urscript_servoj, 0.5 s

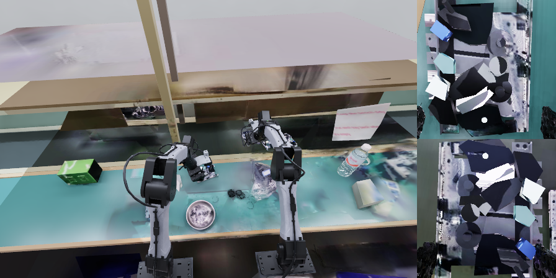R joints -4 147 133 -47 -8 -15, 608 -245 60, 47 11 -87, 22 -97 0, 78. L joints -12 123 90 -46 17 60, 423 88 33, 10 -33 -94, -96 -28 0, 93. Camera -118 49 854, 69 -3 -72, -6 -100 -3
servoj([-0.0691, 2.5690, 2.3160, -0.8259, -0.1398, -0.2641]) # right
rq_move(44) # right
servoj([-0.2146, 2.1538, 1.5659, -0.8027, 0.2976, 1.0408]) # left
rq_move(3) # left

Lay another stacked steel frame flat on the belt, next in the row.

servoj([-0.0772, 2.5704, 2.3203, -0.8364, -0.1480, -0.2665]) # right
rq_move(155) # right
servoj([-0.2281, 2.1603, 1.5728, -0.8122, 0.2946, 1.0452]) # left
rq_move(0) # left
